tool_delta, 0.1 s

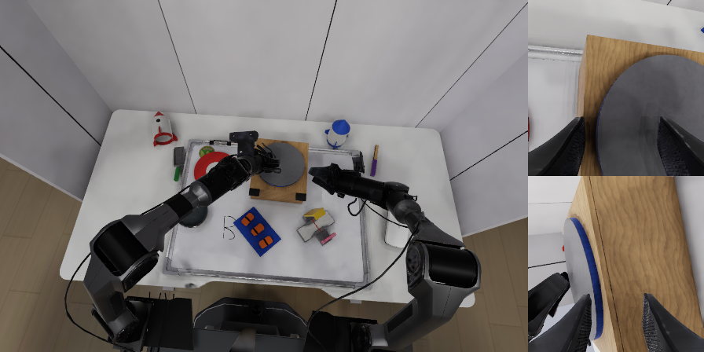R 163 765 339, -78 43 45, 37 90 -22, 34. L 2 744 379, 30 78 55, 95 -29 -10, 51. Camera 876, 1 92 40, 100 -1 0

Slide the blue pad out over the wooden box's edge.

R500500500500500500499 L495517505500500500499
